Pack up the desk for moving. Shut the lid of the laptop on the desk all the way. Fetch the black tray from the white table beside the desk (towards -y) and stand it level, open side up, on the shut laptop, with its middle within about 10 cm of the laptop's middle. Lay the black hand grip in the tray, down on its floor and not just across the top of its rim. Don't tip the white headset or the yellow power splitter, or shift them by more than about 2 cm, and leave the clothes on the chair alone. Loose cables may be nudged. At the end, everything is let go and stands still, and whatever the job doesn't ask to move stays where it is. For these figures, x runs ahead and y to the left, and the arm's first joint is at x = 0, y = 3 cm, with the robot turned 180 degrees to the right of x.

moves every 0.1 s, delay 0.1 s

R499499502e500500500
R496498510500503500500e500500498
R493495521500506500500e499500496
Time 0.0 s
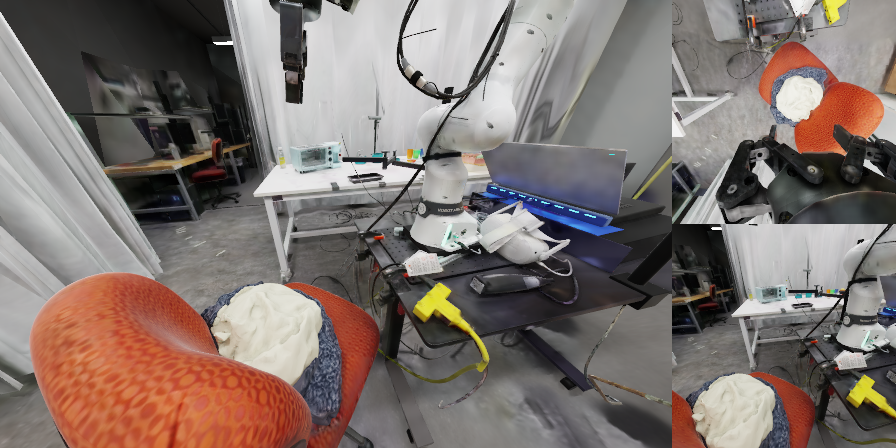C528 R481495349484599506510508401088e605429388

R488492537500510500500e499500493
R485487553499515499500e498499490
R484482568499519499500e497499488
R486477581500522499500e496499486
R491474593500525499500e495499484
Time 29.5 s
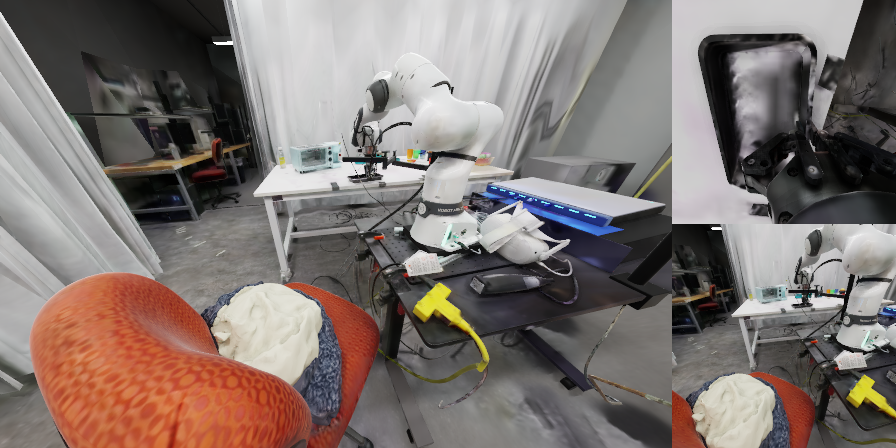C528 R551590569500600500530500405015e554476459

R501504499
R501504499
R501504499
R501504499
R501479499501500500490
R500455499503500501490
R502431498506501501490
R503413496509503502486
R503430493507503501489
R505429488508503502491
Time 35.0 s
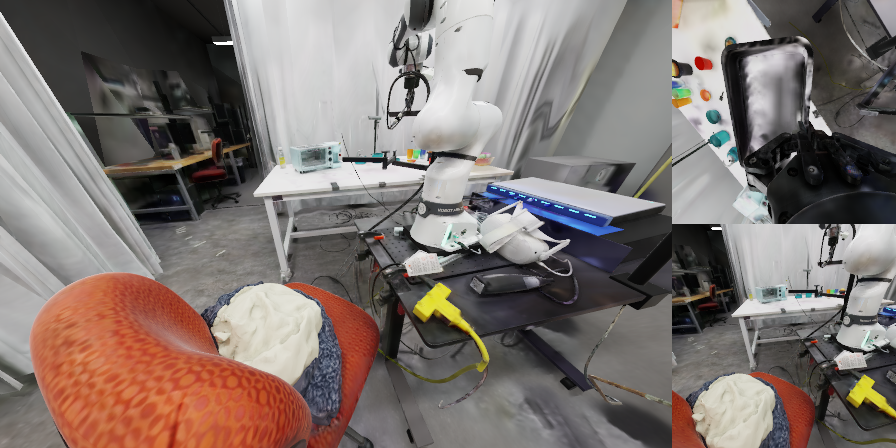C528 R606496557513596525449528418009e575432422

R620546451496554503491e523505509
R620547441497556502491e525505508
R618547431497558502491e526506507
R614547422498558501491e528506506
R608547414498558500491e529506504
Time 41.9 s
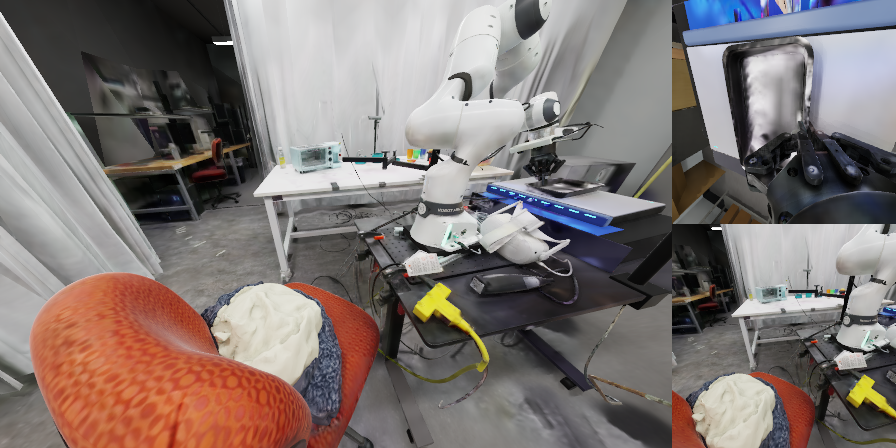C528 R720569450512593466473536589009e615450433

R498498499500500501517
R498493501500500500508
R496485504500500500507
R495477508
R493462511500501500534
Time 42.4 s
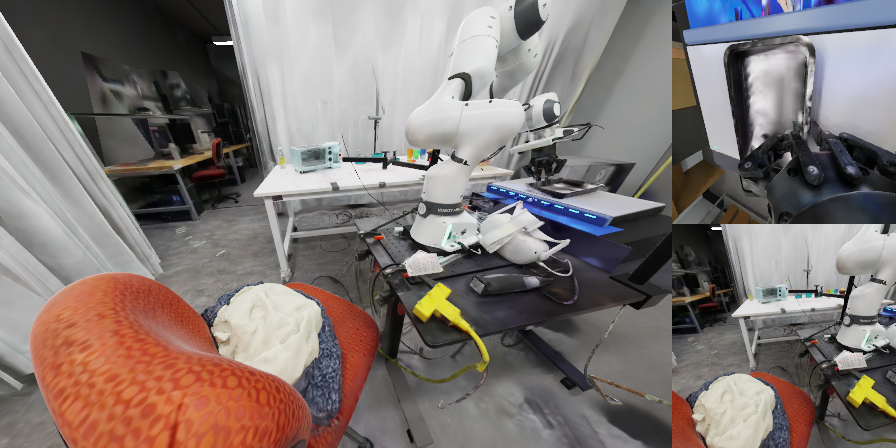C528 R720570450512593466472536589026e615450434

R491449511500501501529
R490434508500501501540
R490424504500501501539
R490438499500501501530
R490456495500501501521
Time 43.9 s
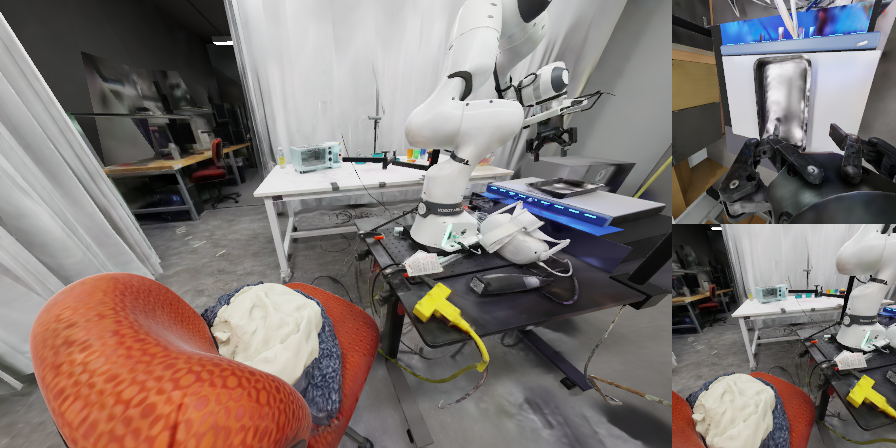C528 R719545453511593466473536589079e609443427

R500503501
R502502502
R503501501
R503501501
R503501501
R503501501
R503501501
R503501501
R503501501
R503501501
R503501501
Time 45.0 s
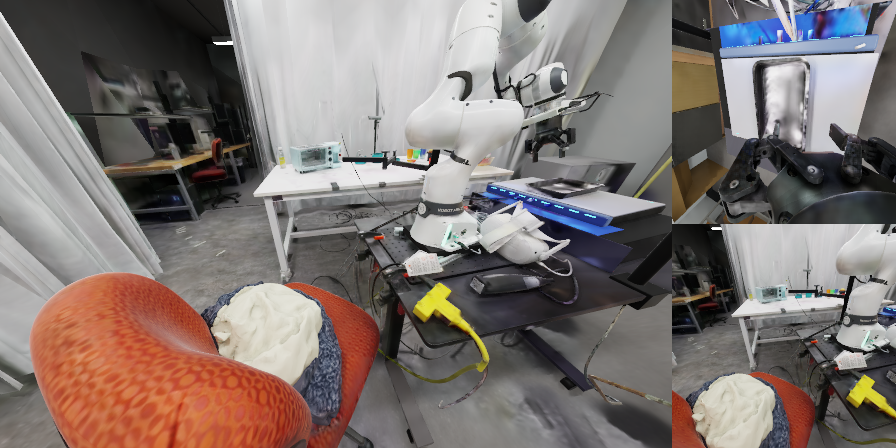C528 R718546453510593466473536589079e609442427

R503501500
R502501500
R502501500
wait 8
R500500497e500500500
R499501490499500501500e499500500
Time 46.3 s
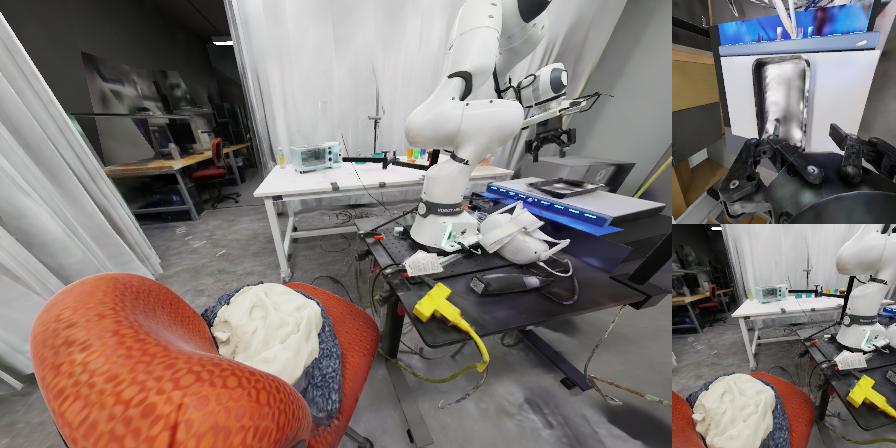C528 R719546454511593466473536589079e609443427

R499502479497500502500e498499500
R498503465495501504500e497499501
R494504451493501505500e495499502
R489503438492502507500e493498502
R483500429492502509500e490497503
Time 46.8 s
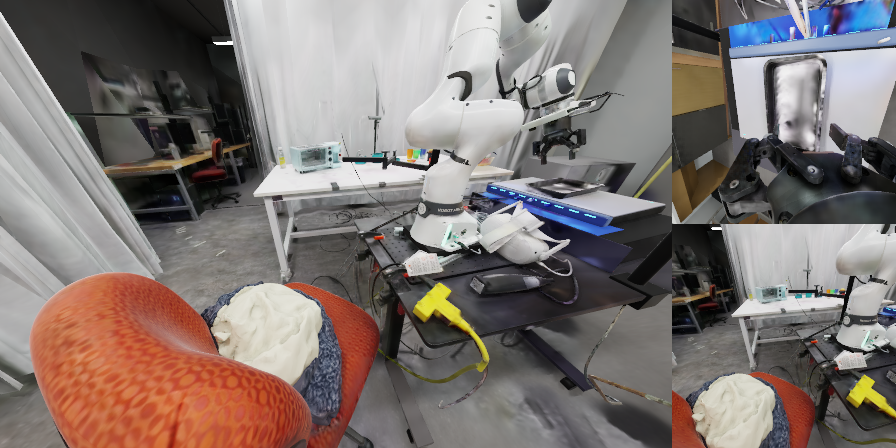C528 R721547446510592463474539589079e610443428

R478497423492503511500e488496503
R473493419493505512500e486496504
R468489416494506512500e485496504
R462485414495507513500e482495505
R456481414497507513500e480494505
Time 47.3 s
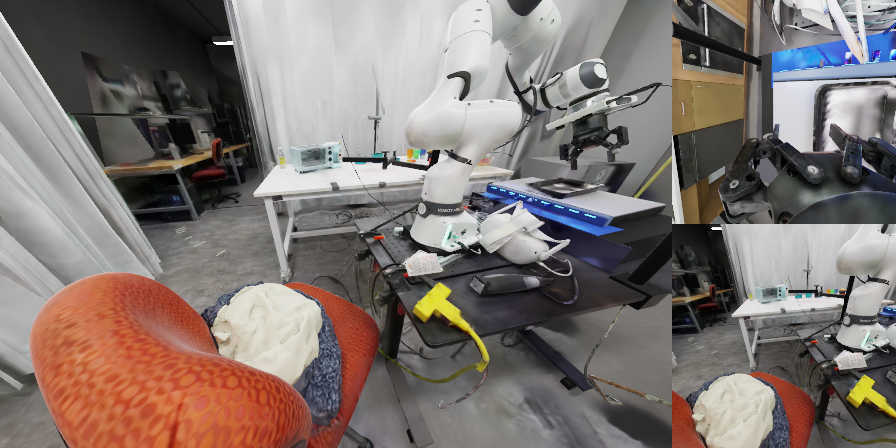C528 R717544412498586450476548584079e607442429

R451477416499508512500e478494505
R446474419501508511500e475493505
R440471424504509511500e472493504
R435471430507509510500e470493504
R431471437509509508500e468493503
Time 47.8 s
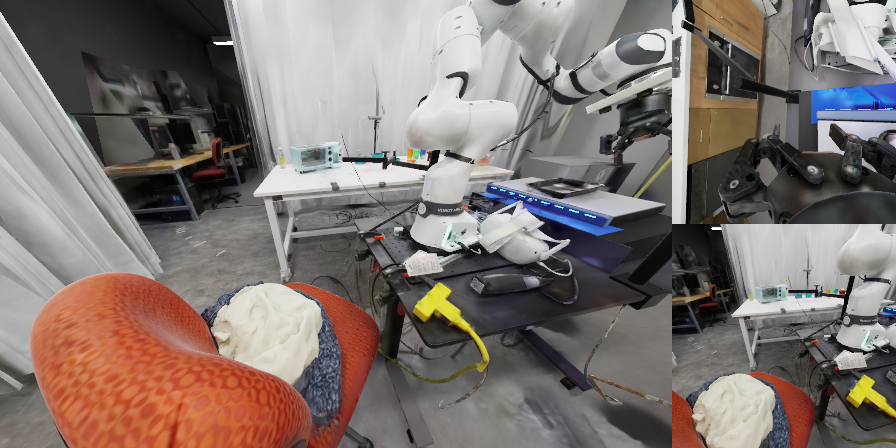C528 R705533381484583446479550584079e601441429

R428473445512508506500e465493503
R425477455514507505500e463493502
R424481464517506504500e462493501
R425486473519505502500e461494500
R428491481521504500500e460494499
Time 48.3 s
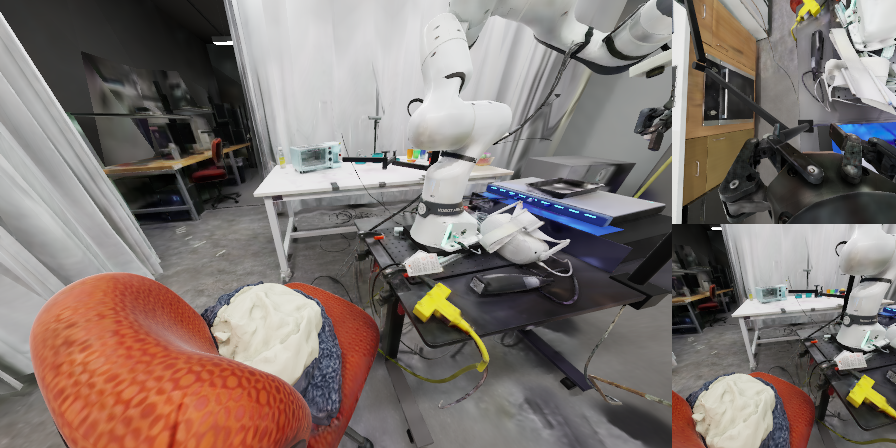C528 R679519354472587459486539591079e590437429

R431497489523503498500e460495498
R435502497524502497500e460496496
R440506503525500496500e461496495
R446510509525499495500e462497493
R452513513524498494500e463497492
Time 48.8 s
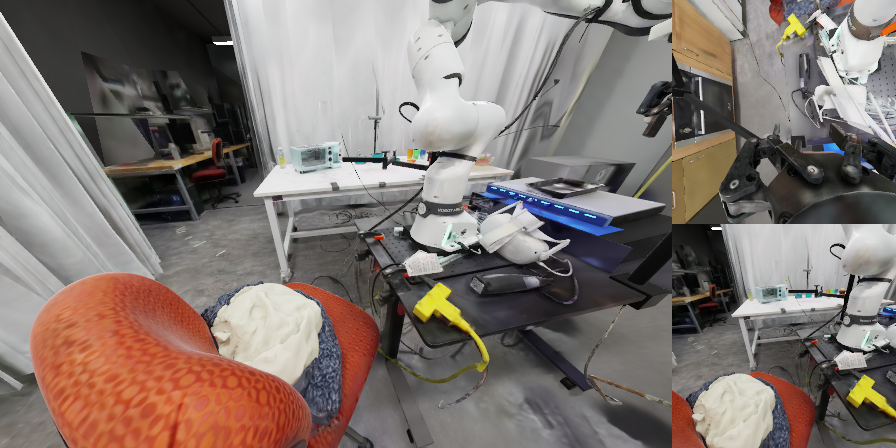C528 R659513346473594478492520598079e579435428

R459515517523497493500e465498492
R465516520522496493500e468499492
R471516521520496493500e472499492
R476516521518496494500e476500493
R481515521516497495500e480500493
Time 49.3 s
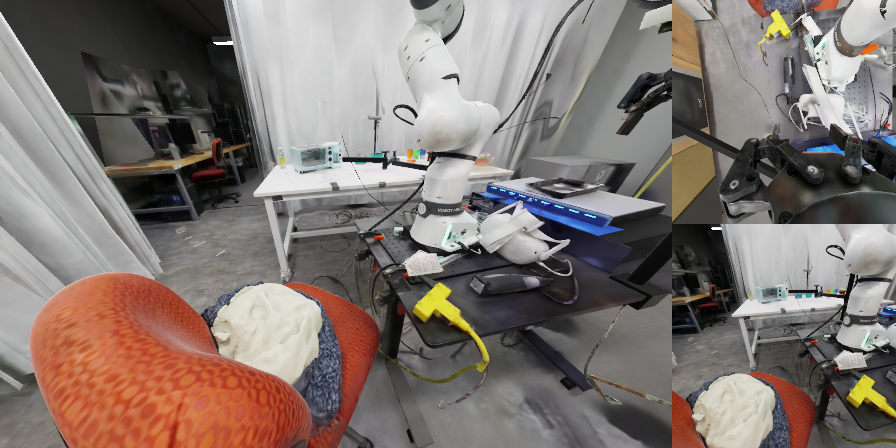C528 R644514346481598500491498600079e568434425

R487513520513497496500e485500495
R492512518510497498500e490500496
R495511517508497499500
R496510516508498499500
R496510515508498499500
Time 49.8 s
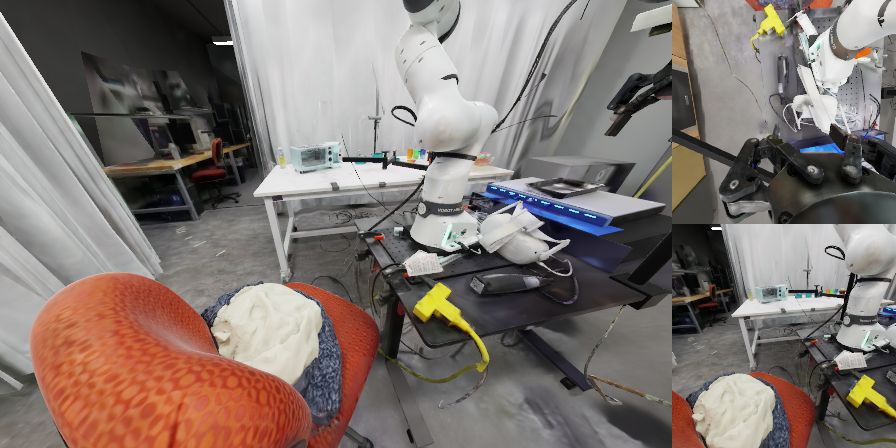C528 R641515347484599506489493599079e564435424

R496510515508498499500
R496509511506499499500
R498506507504499499500
R499503504
hold
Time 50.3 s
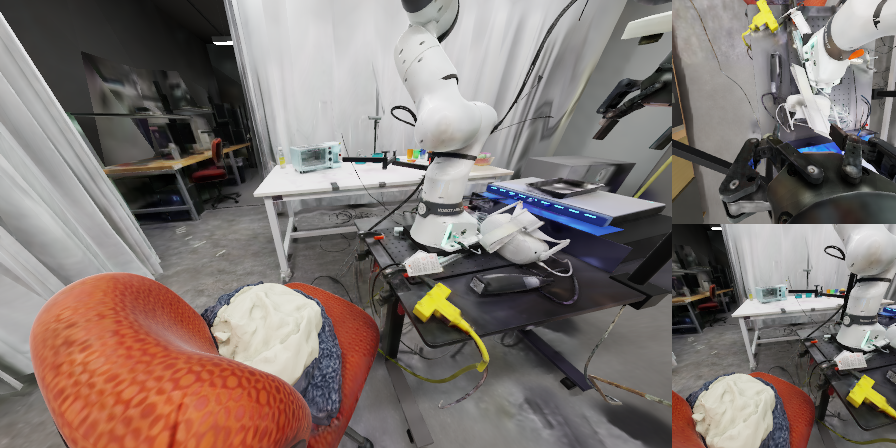C528 R640518351485598512488486598079e563434424

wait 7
R499506494e505498498
R496524482502501501500e516493491
R488550467504502501500e532486480
R478580452506503500500e547479466
R465604447508504500500e558475449
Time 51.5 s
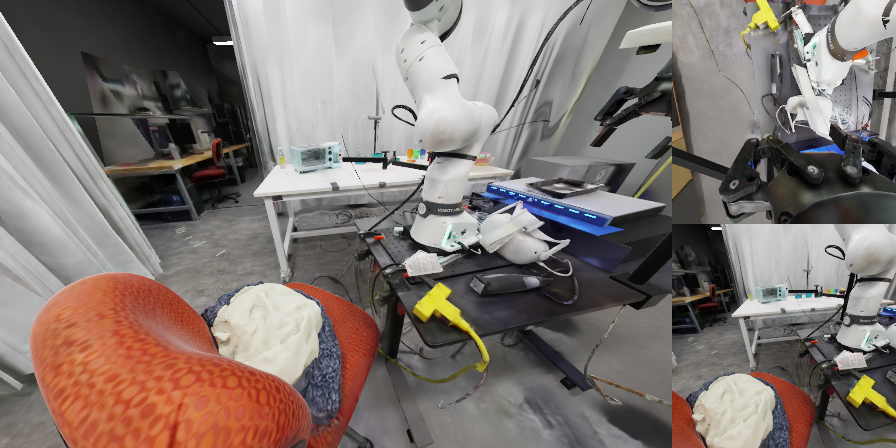C528 R637524347485598514488485598079e566433421

R454616454510504500500e560475434
R447615468511503499500e554478425
R448603484510502497500e542483423
R457583496508502496500e528489431
R472558501505501496500e517494448
